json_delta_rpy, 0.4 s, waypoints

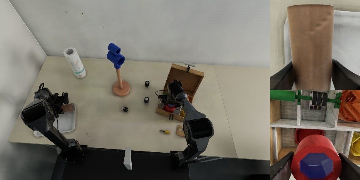R 310 -250 120, 1 -13 -99, -26 -96 12, 61. L 263 466 46, 1 -3 -100, -95 -30 0, 50. Camera -97 -41 1021, 48 2 -88, 6 -100 1

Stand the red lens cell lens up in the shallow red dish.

{"right": {"position": {"x": 0.2, "y": 0.1, "z": 0.2}, "rotation": {"roll": 0.0, "pitch": -0.1, "yaw": 0.0}, "grip": 0.20}, "left": {"position": {"x": -1.4, "y": 1.1, "z": -6.8}, "rotation": {"roll": -0.1, "pitch": 0.2, "yaw": 0.1}, "grip": 0.08}}
